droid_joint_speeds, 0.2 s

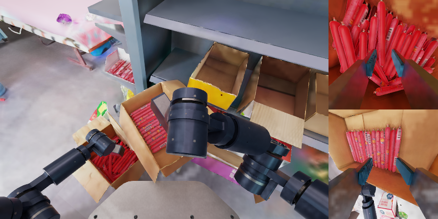R joints 152 -119 26 82 33 -114 -40, 436 -6 564, 32 14 -94, -76 -55 -34, 46. L joints -101 -96 125 -61 2 67 -22, 499 290 168, 13 -2 -99, -24 -97 -1, 29. Torso joints 170. Base. Camera 154 -1 1063, 60 0 -80, 0 -100 0

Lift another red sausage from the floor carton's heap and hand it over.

[0.00, 0.00, 0.00, 0.00, 0.00, 0.00, 0.00, 0.50, -0.06, -0.03, 0.00, 0.23, 0.00, -0.16, 0.00, 0.70, 0.000, 0.000, 0.000, 0.00]
